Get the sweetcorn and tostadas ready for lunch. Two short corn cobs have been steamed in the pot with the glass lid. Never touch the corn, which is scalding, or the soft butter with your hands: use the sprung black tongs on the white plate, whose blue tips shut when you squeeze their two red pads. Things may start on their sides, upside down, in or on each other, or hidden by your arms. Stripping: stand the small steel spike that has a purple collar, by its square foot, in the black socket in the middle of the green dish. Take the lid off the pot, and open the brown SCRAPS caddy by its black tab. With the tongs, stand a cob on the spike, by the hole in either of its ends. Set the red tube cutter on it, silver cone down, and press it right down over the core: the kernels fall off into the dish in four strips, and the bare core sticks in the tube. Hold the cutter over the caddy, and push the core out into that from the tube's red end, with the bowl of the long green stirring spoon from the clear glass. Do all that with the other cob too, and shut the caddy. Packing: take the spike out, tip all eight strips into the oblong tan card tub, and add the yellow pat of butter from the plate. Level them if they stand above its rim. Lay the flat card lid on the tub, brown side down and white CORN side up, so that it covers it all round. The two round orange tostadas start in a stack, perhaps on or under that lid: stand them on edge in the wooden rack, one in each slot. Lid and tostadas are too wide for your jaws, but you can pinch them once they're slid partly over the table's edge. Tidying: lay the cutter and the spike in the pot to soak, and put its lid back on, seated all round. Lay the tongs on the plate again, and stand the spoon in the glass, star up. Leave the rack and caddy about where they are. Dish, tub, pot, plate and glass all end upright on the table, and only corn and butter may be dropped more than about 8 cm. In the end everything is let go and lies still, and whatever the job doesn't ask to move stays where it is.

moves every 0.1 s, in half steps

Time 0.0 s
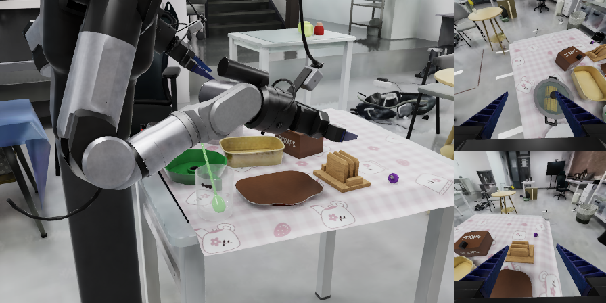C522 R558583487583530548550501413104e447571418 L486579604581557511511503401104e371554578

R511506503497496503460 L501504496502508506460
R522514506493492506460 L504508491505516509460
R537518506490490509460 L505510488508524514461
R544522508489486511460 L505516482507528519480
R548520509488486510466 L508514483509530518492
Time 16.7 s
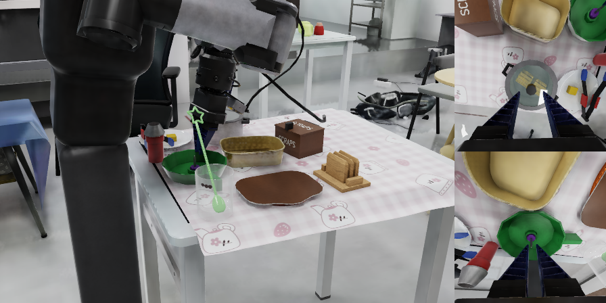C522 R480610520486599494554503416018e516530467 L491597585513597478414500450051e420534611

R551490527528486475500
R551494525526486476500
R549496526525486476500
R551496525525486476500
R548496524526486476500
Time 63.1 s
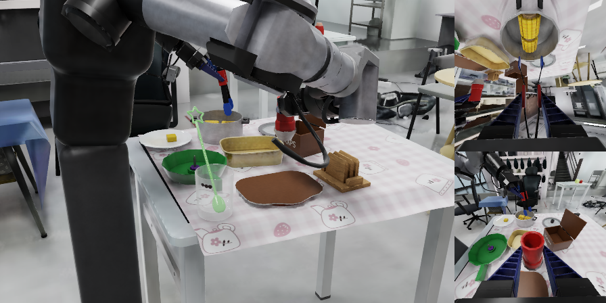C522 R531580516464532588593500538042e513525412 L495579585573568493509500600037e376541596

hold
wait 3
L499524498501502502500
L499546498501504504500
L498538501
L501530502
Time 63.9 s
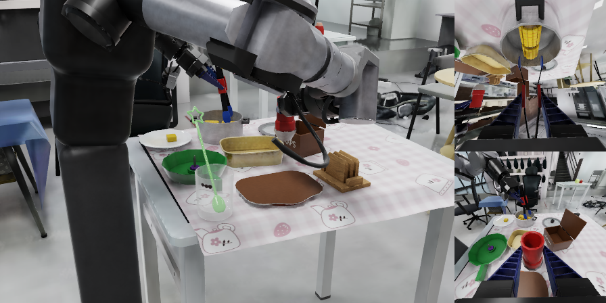C522 R531580516464532588593500538042e513525412 L494585584572569492512500599037e376543595

L501532502
L498534501
L498528501
L498524501
L501518502
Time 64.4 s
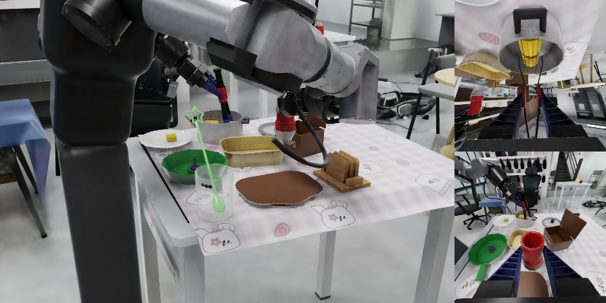C522 R531580516464532588593500538042e513525412 L494592584572569492512500599037e376546592

L499514502
L501512502
L500512500
L500512500
L501510502
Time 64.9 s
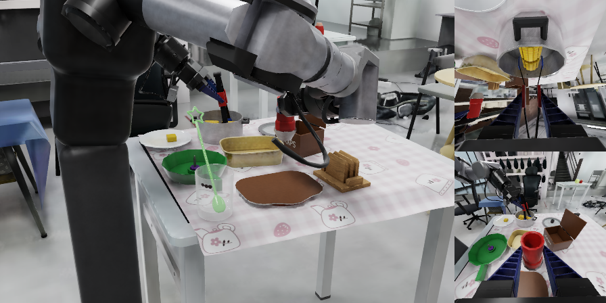C522 R531580516464532588593500538042e513525412 L494595584571569492511500599037e376547592

L501508502
L500504500
hold
hold
hold
L500500500499500502492
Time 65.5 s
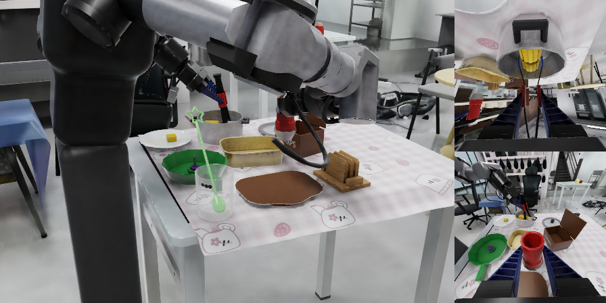C522 R531580516464532588593500538042e513525412 L494595585571569492511500599037e376547591

L501500502499500502492
L501500502500500500484
L501502502500500500484
L499502502500500500492
L499502502500500500492
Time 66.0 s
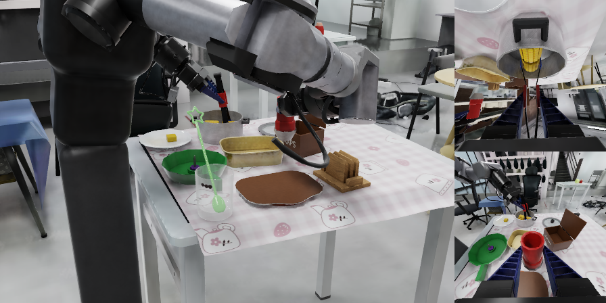C522 R531580516464532588593500538042e513525412 L494595584571570491512500599032e376547592

L499502502500500500492
hold
hold
hold
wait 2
L498476501
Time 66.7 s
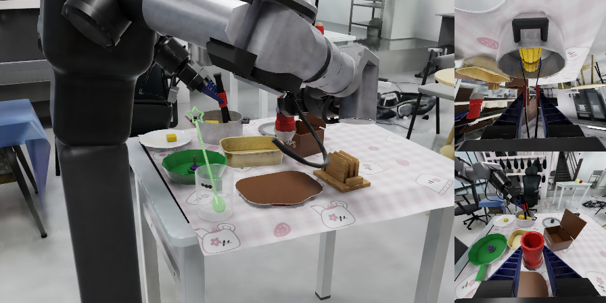C522 R531580516464532588593500538042e513525412 L494595585571570491511501599032e376546592

L498448501
L503414497
L504398499
L506432498473472501490
L506474498445444505490
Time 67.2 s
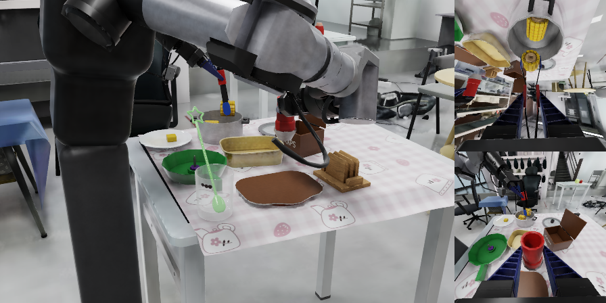C522 R531580516464532588593500538042e513525412 L494579585570571492495516599032e378543596

L503494495437438505490
L506492498437436505490
L505492496435436506490
L505492496437438503490
L505492496437438503490
